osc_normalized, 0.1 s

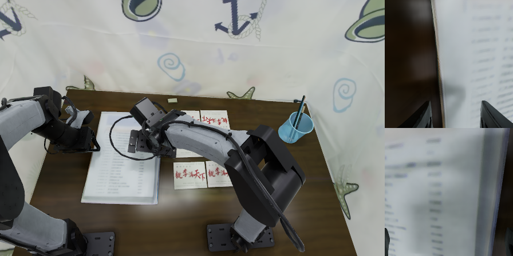R 272 40 44, 16 27 -95, -6 -96 -28, 98. L 281 226 36, 3 -34 -94, -8 -94 34, 41. Camera -3 -5 706, 47 -14 -87, -7 -99 12

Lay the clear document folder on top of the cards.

[0.000, 0.001, -0.013, -0.005, 0.008, 0.001, -1.00, -0.003, 0.000, -0.015, 0.003, 0.017, -0.003, 0.18]
